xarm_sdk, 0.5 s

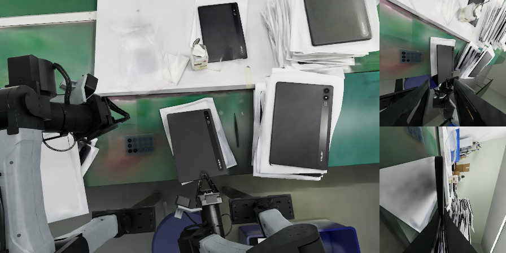R 126 -42 80, 97 7 -23, 24 -10 97, 5. L 280 163 252, 12 -55 -83, 24 -80 56, 45. Camera 145 1 766, 20 -2 -98, -8 -100 0
right.set_servo_cartesian([125.8, -42.3, 80.2, 103.4, -6.8, 92.6])
right.set_gripper_position(45)
left.set_servo_cartesian([279.5, 163.3, 252.3, 146.2, 2.1, 15.3])
left.set_gripper_position(392)

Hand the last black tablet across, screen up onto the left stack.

right.set_servo_cartesian([147.5, 14.6, 139.1, 99.4, -25.0, 96.2])
right.set_gripper_position(0)
left.set_servo_cartesian([279.5, 163.4, 252.3, 146.2, 2.1, 15.3])
left.set_gripper_position(391)
